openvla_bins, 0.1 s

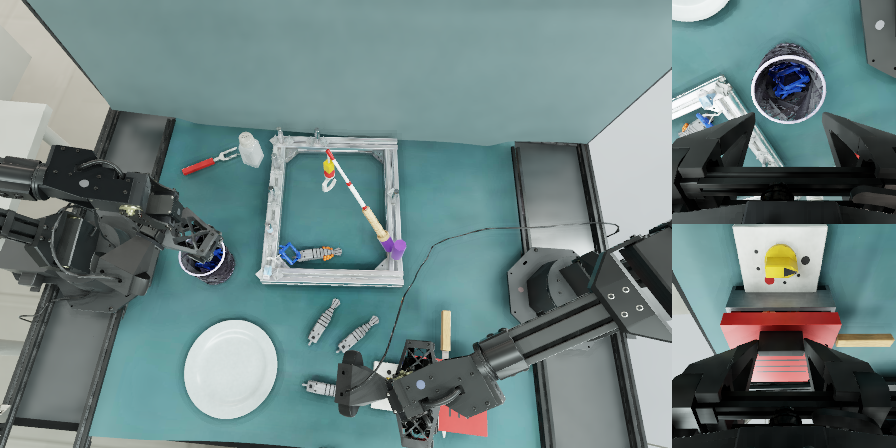R 152 294 653, 26 38 89, 12 -92 37, 44. L -262 35 674, -2 36 93, -91 -40 14, 66. Camera 802, 1 -36 -93

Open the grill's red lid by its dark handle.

132 126 122 129 114 133 119 128 128 128 128 128 128 235
